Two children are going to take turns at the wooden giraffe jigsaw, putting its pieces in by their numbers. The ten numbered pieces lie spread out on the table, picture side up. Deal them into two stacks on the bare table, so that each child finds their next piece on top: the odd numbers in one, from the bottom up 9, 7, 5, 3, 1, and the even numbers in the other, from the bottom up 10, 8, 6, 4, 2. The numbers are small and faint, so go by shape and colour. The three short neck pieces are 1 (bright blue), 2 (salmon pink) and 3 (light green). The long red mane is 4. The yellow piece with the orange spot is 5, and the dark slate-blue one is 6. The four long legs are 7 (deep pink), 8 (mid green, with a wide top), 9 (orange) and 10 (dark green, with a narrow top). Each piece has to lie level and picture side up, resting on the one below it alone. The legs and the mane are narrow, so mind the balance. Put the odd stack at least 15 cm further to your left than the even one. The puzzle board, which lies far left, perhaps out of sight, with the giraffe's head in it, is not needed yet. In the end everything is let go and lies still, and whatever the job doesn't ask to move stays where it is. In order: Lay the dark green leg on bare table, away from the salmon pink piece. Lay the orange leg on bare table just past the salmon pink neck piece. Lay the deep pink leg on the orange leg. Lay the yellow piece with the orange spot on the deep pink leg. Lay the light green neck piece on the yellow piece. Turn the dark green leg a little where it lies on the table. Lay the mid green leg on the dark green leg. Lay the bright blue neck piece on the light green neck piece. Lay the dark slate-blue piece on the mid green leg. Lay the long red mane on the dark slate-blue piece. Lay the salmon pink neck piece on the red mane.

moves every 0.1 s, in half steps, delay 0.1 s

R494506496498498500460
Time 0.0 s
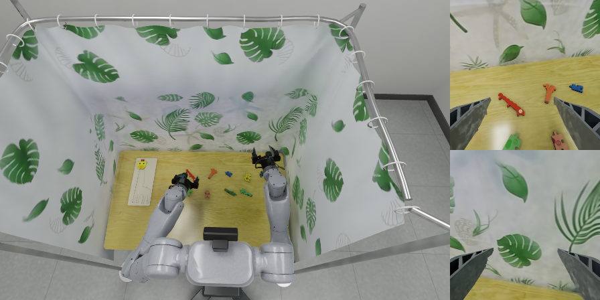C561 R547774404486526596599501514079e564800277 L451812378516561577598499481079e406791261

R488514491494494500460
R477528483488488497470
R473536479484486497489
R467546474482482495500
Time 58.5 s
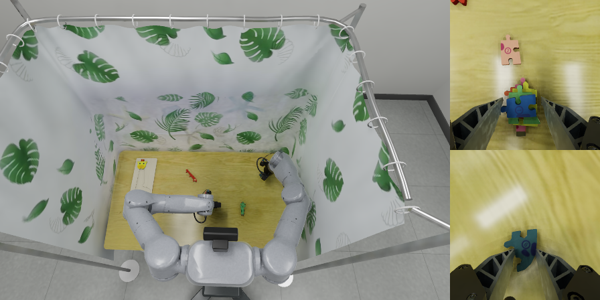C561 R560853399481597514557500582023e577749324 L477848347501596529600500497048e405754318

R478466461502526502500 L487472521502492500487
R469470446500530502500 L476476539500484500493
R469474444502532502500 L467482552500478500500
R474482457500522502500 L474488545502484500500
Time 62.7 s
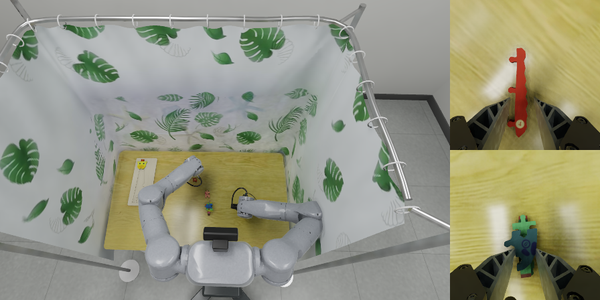C561 R526851344503597524599500486023e594758308 L449855395485597518576500565024e418759324

R502504502500502500515 L498502500500500500490
R502502500500502500515
R502502500500502500510
hold
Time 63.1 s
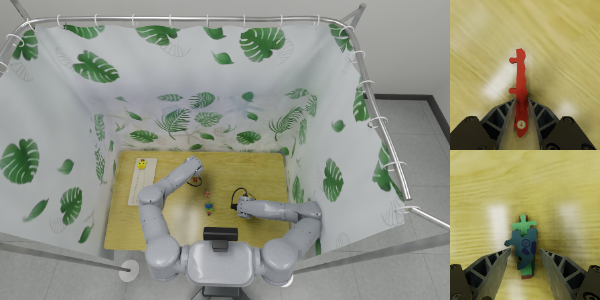C561 R526852344503597524599500485036e593758308 L449855395485597518576499565013e418759324

L500502498500500502505
hold
hold
L500494498
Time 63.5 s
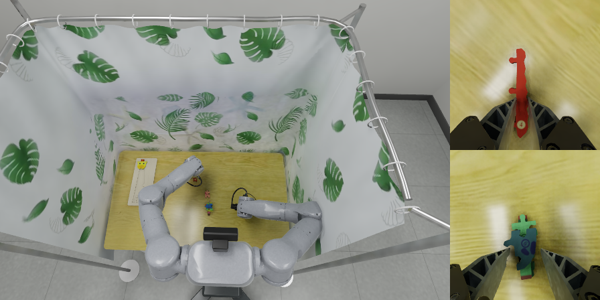C561 R526852344504597524599500485037e593759308 L449855395484597519576500565013e418759324

L500488498
R500492500 L508476492500504500500
R500486500 L517466489500506500500
R504478506500498500518 L537468476500510500500
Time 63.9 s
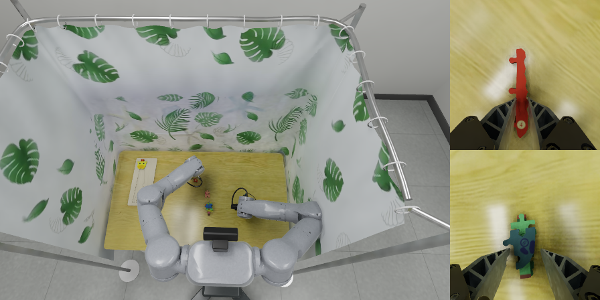C561 R526851343504597524599500485037e594758308 L450853393485597518577500564013e417758324

R507474510500498500518 L550472469502514500500
R507478512502500500510 L539480474502512500500
R513482517 L538482472500512500500
R521484521500496500500 L546482466500514502500
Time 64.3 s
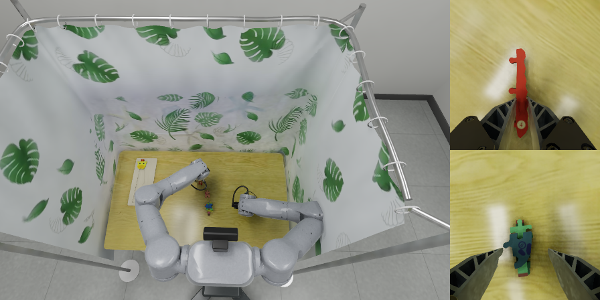C561 R528848345504597524599500485055e595756307 L459849387487597519582500557013e416757324

R524480529 L558482463500516500500
R519486523 L539488478502512500500
R523488525 L537488478502512500500
R532490532500496500500 L548488467500514500500
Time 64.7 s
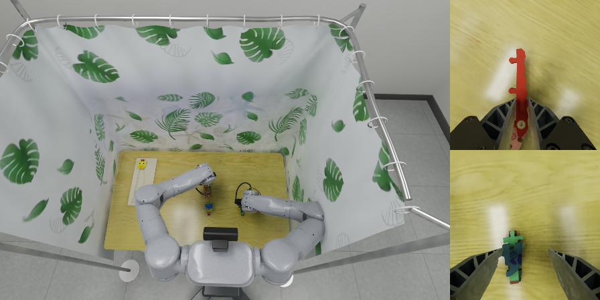C561 R531845349503597524599500487055e597753306 L468847381489597521587500549013e416757324

R540486540 L560486459500516500500
R529490528 L539490476502510502500
R527492527500500500500 L539492476502512500500
R532494532500496500500 L548490469502514500500
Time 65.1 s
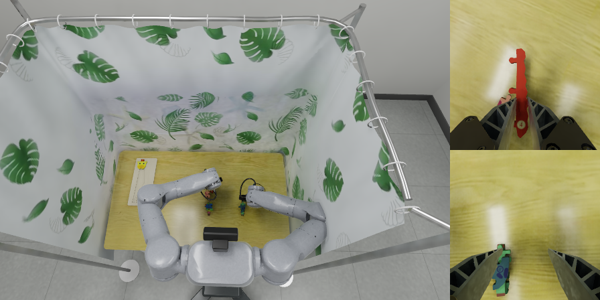C561 R537844354503597523599500489055e600751304 L478846374490597522591500541013e418757325

R542490542 L560490459500518500500
R527494527 L539492474500512500500
R527494527502498500500 L537494476500510502500
R530496532 L548494469502514502500e529490516
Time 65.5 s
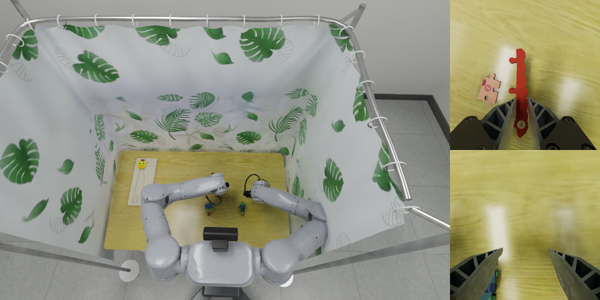C561 R543843360502597523600500491055e601749303 L487845367493597522595500532013e422757326

R544496540500498498500 L564494457502518500500e535490516
R527496527 L539492476502512500500
R526496529 L537494476500512500500
R530498534500498500500 L548496469500514500500
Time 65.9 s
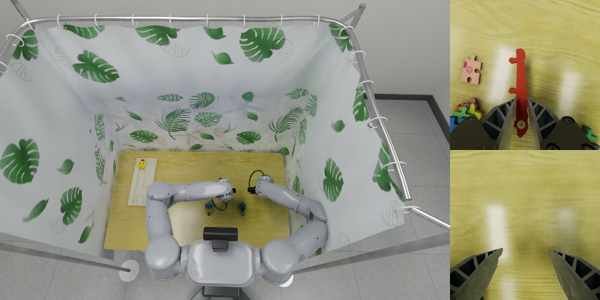C561 R549843366502597522600500493055e602748303 L497844361495597523597500523013e427757329

R540498540502498500500 L562496457500518500500
R527498527 L538498472502510502500e531486512
R527500525500498498500 L538500472502510500500e533484512
R530502530 L548498473502514500500
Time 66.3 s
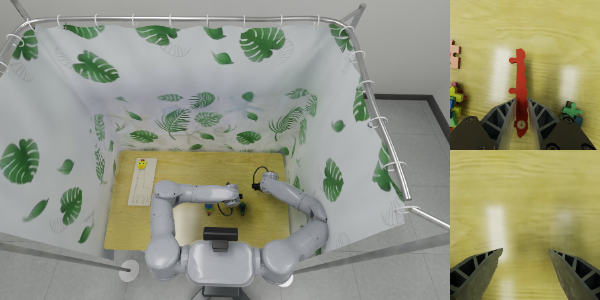C561 R555843371501597523600500494055e602747303 L506845354497597523599500515013e434757330

R532502534500498500500e498508500 L554498465500516500500
R523502523e498510498 L535500476500510500500
R517506517 L525504481500508502500
R515508515 L523504483502508502500e530488506
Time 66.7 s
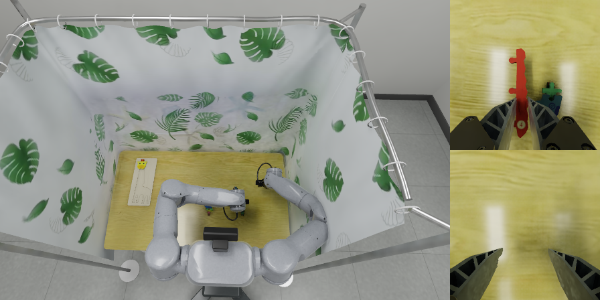C561 R561844377501597522600500496055e601748304 L515845348499597523600499506013e441756331

R515506515500498500500 L525502483502508500500e530484508
R511504511 L518498493502506500500
R510504509 L514500495
R504504506 L510500497
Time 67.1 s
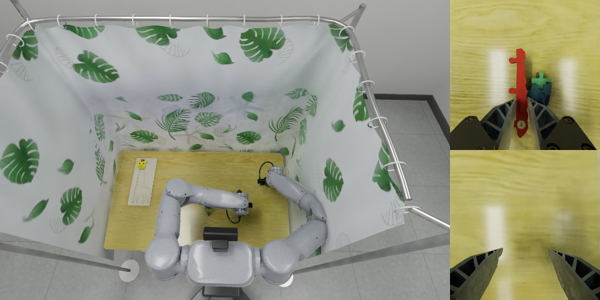C561 R564845379501597522600500496055e601748304 L519846344500597524600500501013e445755332

R504504504 L508500496500502500500
R504506504 L508502494500504502500e516486505
R506506506500498498500 L510504493e520484505
R506506504 L512500499504504500500
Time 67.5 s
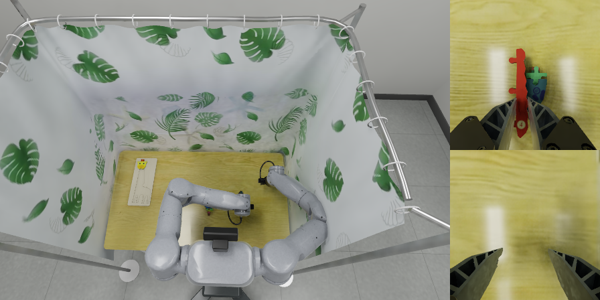C561 R565846381501597523600500497055e600749305 L521847342500597523600500499013e448755332

R504504502 L506500500
hold
L502498504
L502498504
